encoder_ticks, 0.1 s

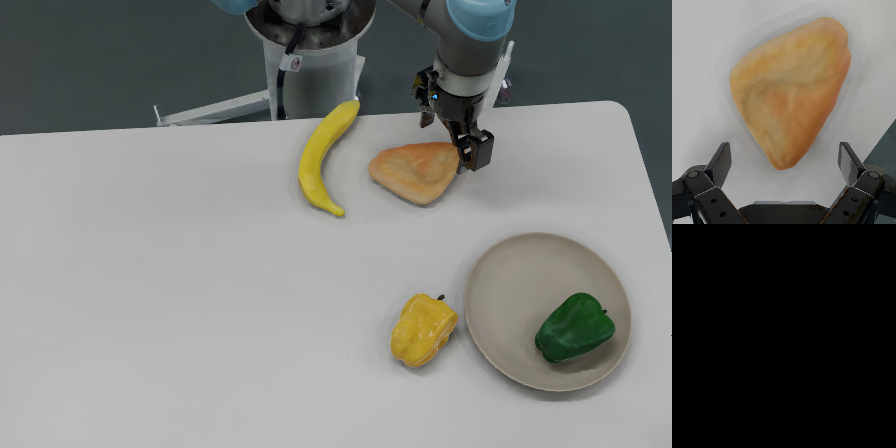R joints 146 -89 -127 -54 90 105, 340 269 49, 0 0 -100, -75 -66 0, 89. Camera 962 214 970, -45 -7 -89, -18 98 1
3715,1034,605,1438,3070,3243,89

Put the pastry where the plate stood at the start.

3715,1023,599,1455,3069,3243,89
